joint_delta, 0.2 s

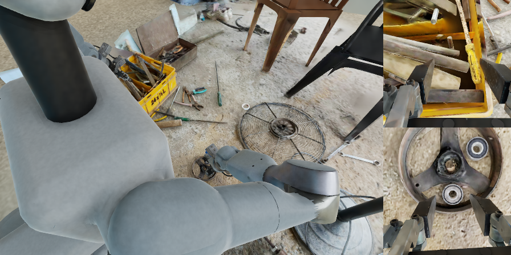R joints 5 70 -99 82 56 -29 -8, 344 -20 44, 1 23 -97, 100 -2 0, 44. L joints 56 26 46 -103 -112 -11 5, 262 639 292, 51 15 -84, 28 -96 -1, 55. Camera 24 -265 996, 36 46 -81, 79 -61 0

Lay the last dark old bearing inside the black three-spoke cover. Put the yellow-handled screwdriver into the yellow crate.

R553461509589515462507501 L469568518425403492449501
